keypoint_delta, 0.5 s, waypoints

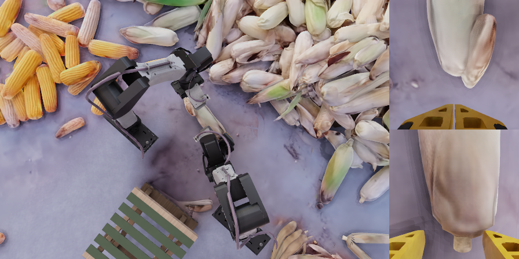R 84 1150 72, 13 85 51, 73 -43 54, 47. L -29 1077 253, 10 98 -16, -82 -1 -57, 0. Camera 1186, -1 99 10, 100 1 0

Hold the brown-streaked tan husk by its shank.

R496500504504499503498503497 L501500500498500500498500500
